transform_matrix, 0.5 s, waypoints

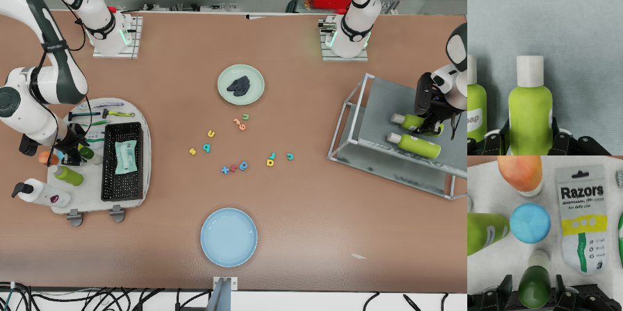R 561 -490 123, 0 0 -100, -100 1 0, 56. L 491 623 216, 0 0 -100, -95 31 0, 47. Camera 882 21 1035, -33 0 -95, 0 100 1
right matrix: -0.009 -1.000 0.001 0.561 -1.000 0.009 0.002 -0.490 -0.002 -0.001 -1.000 0.123; gripper: 0.056
left matrix: -0.310 -0.951 -0.001 0.491 -0.951 0.310 0.003 0.623 -0.003 0.002 -1.000 0.216; gripper: 0.047

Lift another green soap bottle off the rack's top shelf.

right matrix: -0.010 -1.000 -0.004 0.558 -1.000 0.010 -0.004 -0.491 0.004 0.004 -1.000 0.127; gripper: 0.055
left matrix: -0.311 -0.950 -0.002 0.491 -0.950 0.311 0.003 0.623 -0.002 0.003 -1.000 0.216; gripper: 0.006
